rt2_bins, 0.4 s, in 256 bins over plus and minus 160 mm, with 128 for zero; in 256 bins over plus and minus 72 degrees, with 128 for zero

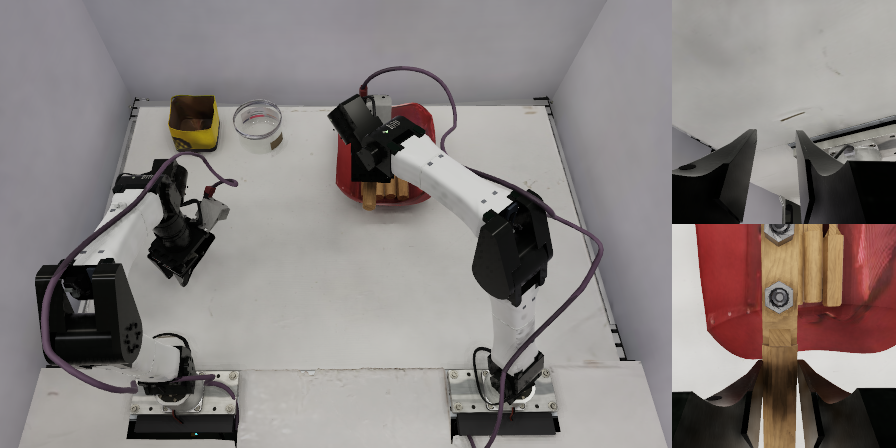R 401 -58 171, 58 -7 -81, -5 -100 5, 27. L 212 330 104, -1 1 -100, -51 -86 0, 35. Camera -164 18 978, 49 0 -87, -1 -100 0

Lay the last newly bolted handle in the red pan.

0 168 105 127 128 128 127 255 128 128 128 128 128 128 157
